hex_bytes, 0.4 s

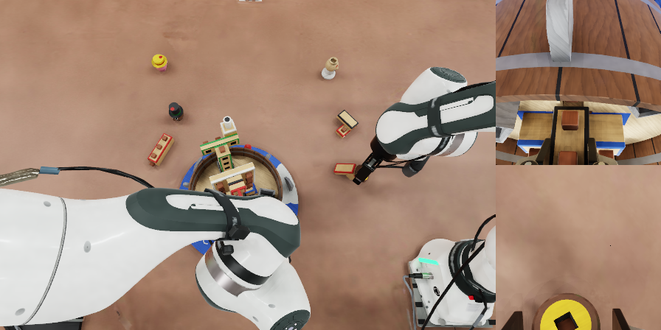R 332 811 247, -17 93 -31, -66 -34 -66, 76. L -25 713 151, -25 70 67, -94 1 -35, 32. Camera 849, 0 95 32, 100 0 0

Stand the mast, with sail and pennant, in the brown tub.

80080080080080080098581E7F17D782181B7F5EF8
